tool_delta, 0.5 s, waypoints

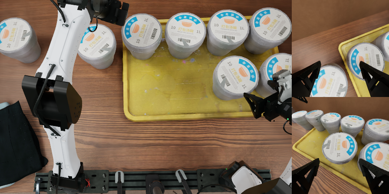R 333 704 245, -42 57 71, 88 7 46, 93. L -116 689 512, 22 84 49, 93 -4 -35, 94. Camera 897, -1 95 30, 100 1 0

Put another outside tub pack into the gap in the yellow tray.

R500500500500500500501 L500447525515497485499
